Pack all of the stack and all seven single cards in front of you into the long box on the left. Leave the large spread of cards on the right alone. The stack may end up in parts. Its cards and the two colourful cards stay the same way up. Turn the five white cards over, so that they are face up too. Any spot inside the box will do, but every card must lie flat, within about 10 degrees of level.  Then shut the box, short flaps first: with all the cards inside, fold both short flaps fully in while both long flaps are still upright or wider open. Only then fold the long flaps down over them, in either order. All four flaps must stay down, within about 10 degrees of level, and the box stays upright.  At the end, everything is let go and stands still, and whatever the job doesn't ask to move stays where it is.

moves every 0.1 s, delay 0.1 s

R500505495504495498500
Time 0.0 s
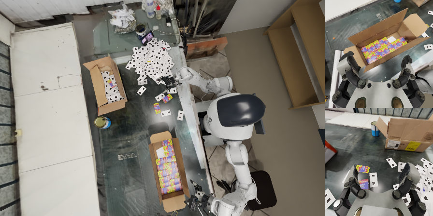C580 R490797341410524463462500592121e610825355 L543762157423560522528502596120e649776152

R499509490508491496500
R498516484514485493488
R498520478519480491488
R497521477521479491485
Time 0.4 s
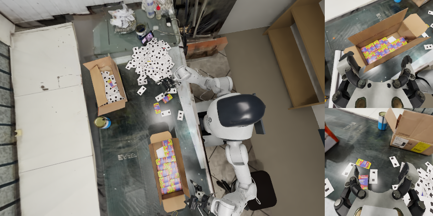C580 R491803336420537453446490584113e605822363 L543762157423560522528502596120e649776152

R496521477520479491491
R496521478520479491488e466460546
R497521478520479491492e463454543
R498523481522478491488
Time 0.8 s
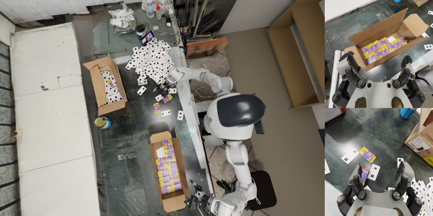C580 R491812326443561445421478558097e591810378 L543762157423560522528502596120e649776152

R497522480521478491491
R495519478520479491487
R495518477520479491491e451465492
R495517476519479492488e452452494
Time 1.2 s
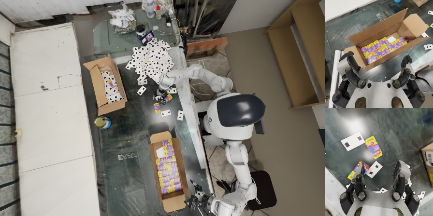C580 R492823317470583454405479522082e573797380 L543762157423560522528502596120e649776152

R495519482521479492492
R495519482521479491488
R495518480521479492491
R494519487516485495493
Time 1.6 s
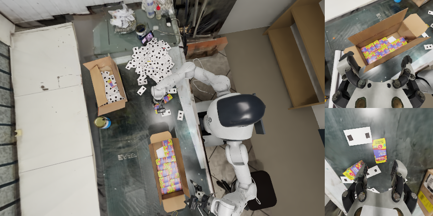C580 R492832308494596472401490488068e554777373 L543762157423560522528502596120e649776152

R494525498514489496500e471400460
R491523512512494499500e481428467
R488517522510498501500e490455478
R489507520507500502500e497481491
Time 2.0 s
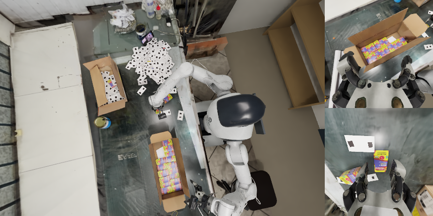C580 R492840303502598481403497475063e545755364 L543762157423560522528502596120e649776152

R496502506
hold
hold
hold
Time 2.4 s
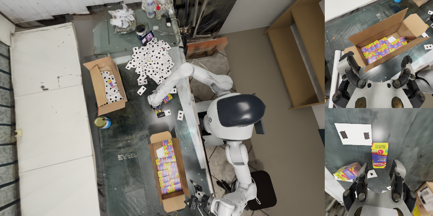C580 R490841306501599485403497474063e544751362 L543762157423560522528502596120e649776152

hold
R500511498500501500500
R500523496500502500500
R502523497
R502515498
R500509499
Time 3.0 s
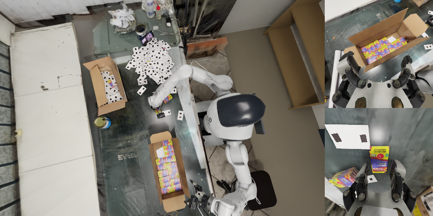C580 R490848306501599486403497476063e543754361 L543762157423560522528502596120e649776152

R501508499
R500505499e499496496
R500502499e499495496
R499499501500500500467
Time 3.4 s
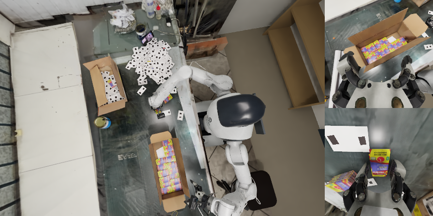C580 R491851305501599485403497476063e543755360 L543762157423560522528502596120e649776152

R500498500500501500467
R500499500500501500480
R500499500500500500484
R500500500500500500484
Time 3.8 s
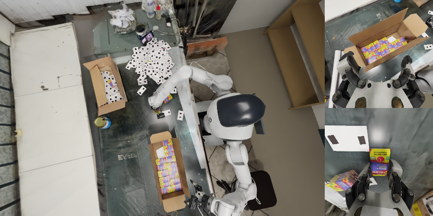C580 R490850305501599485403497477047e543754360 L543762157423560522528502596120e649776152

R500500500500500500484
R500489500500504500490
R500477500500509500490
R503467506500517501490
R507463511500523501490
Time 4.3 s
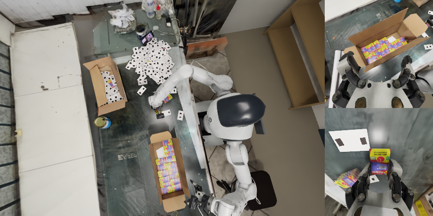C580 R491844305499599485401497487047e544750362 L543762157423560522528502596120e649776152

R516476519500527500490
R522490524500529500490
R528500528501529499490
R528499527500529499490
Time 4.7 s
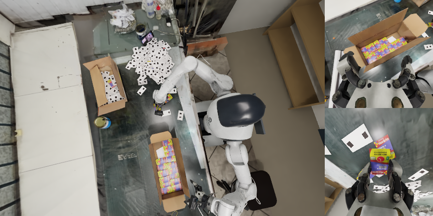C580 R497837313492599487404497529047e551744373 L543762157423560522528502596120e649776152

R529499526499530499490e526510536
R528499527500530499490e528513535
R529501524499529499490
R528501523499529500490
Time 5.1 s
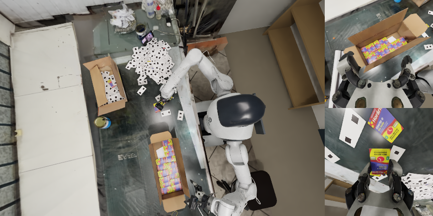C580 R508836324488599492427497568047e561746386 L543762157423560522528502596120e649776152

R519506515499518500490
R510512506499507499490
R504512502
R503509501
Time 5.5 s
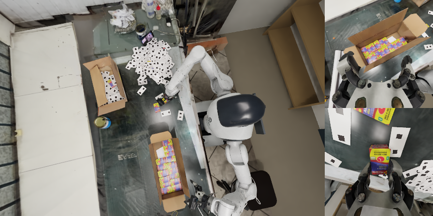C580 R513839329486599494444497583047e567749392 L543762157423560522528502596120e649776152

R501504501
R500502501
hold
hold
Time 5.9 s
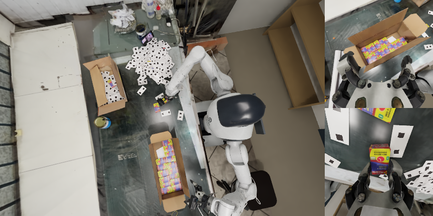C580 R514841329486599494445498583047e567749392 L543762157423560522528502596120e649776152

hold
R500500500500500500516
R500500500500500500516
R500500500500500500512
hold
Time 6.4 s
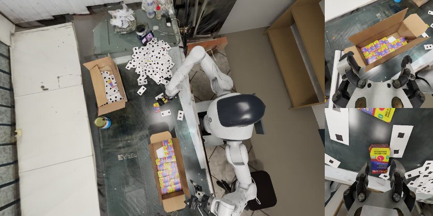C580 R514841329486599494445498583060e567749392 L543762157423560522528502596120e649776152

R498489499500498500500
R496479497500496500500
R487482488500485501500
R480492481500474501500
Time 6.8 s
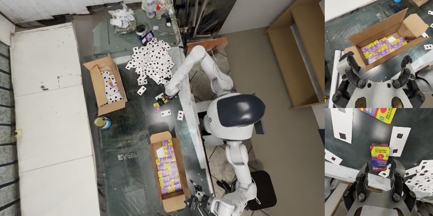C580 R513837328487599493439498579061e566748391 L543762157423560522528502596120e649776152

R478498480501471501500
R478500480500471500500
R477500479500470500500e478505478
R476500480500471501500e479508477
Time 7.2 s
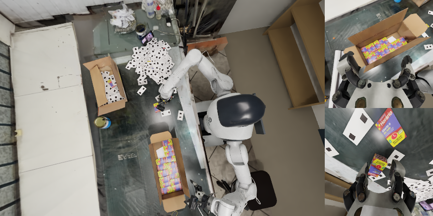C580 R505835320491599488411498545061e558746383 L543762157423560522528502596120e649776152

R478500479500472500500
R478500478500471500500
R477500478500471500500
R478501479500472500500
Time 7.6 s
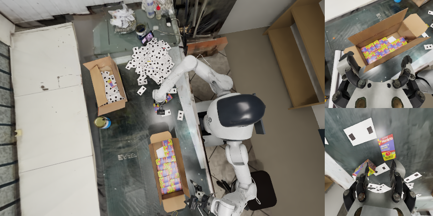C580 R496836312497599485400498502061e550748372 L543762157423560522528502596120e649776152

R483509484500481501500
R490518490500490500500
R497518496500495499500
R500513497
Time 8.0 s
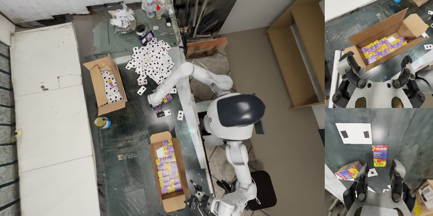C580 R490840307501599486403497477061e545752364 L543762157423560522528502596120e649776152

R500506499
R500502499
hold
hold
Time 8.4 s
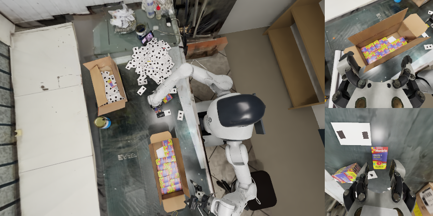C580 R490843307501599485403498476061e544754363 L543762157423560522528502596120e649776152

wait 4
R499510504
R498520508
R500521507
R501515505
R501510502
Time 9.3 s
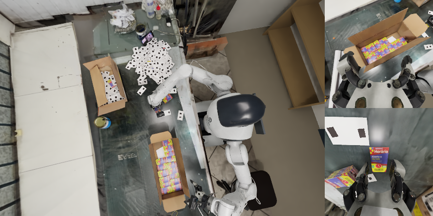C580 R489849308501599485403497476061e544757362 L543762157423560522528502596120e649776152

R500508500
R500505500e499496497
Re499494498
R500501502501500500469
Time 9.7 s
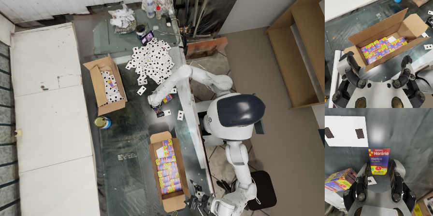C580 R489851308501599484403497476062e544758362 L543762157423560522528502596120e649776152

R501501502501500500468
R500502502501500500480
R501502502501500500485
R501502502500500500485
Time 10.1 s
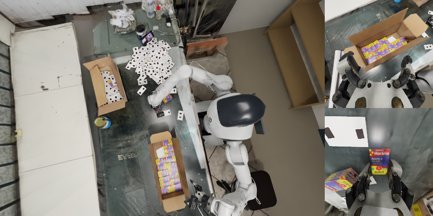C580 R489851308501599485403497476046e544757362 L543762157423560522528502596120e649776152

R501502502500500500485
R501502502e500496499
R501502502e500496499
R501502502
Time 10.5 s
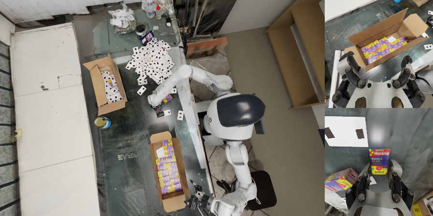C580 R489851308501599484403497476046e544756362 L543762157423560522528502596120e649776152

R501502502
R501502502
R501502502
R501502502
R501502502
R501502502
R501490502501504500490
R501478502501508500490
R502463505500515501490
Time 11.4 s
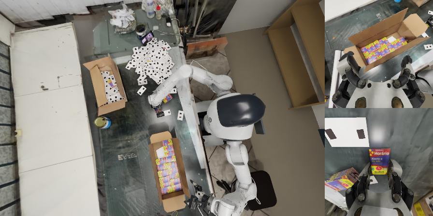C580 R490849308501599485402498480046e544754362 L543762157423560522528502596120e649776152

R505457509500522501490
R514471516500527500490
R522487520500529500490
R529498524501530499490
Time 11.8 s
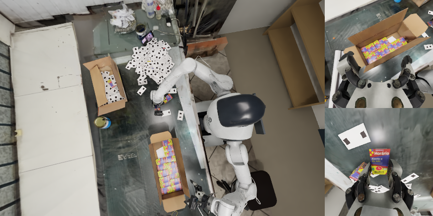C580 R494836312495599486401497516046e549745370 L543762157423560522528502596120e649776152

R529498523500530500490
R530499524499530500490e527509536
R530499524499530499490e528512534
R530499521499530499490
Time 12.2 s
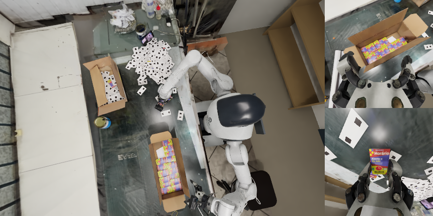C580 R504836322488599490419496559046e559746384 L543762157423560522528502596120e649776152

R529499521499530500490
R520505513499519500490
R510512505499507499490
R504511501
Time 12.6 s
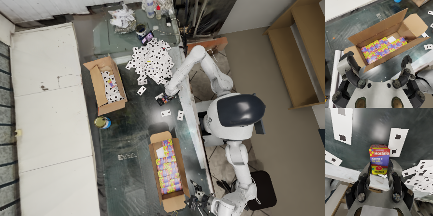C580 R513838329486599494443497582046e567749392 L543762157423560522528502596120e649776152

R503508501
R501504501
R500502501
hold
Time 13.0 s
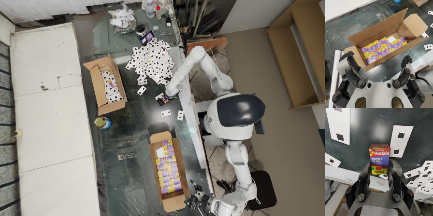C580 R514840329486599494444498583046e567750392 L543762157423560522528502596120e649776152

hold
hold
R500499501500500500517
R500499501500500500517
R500499501500500500513
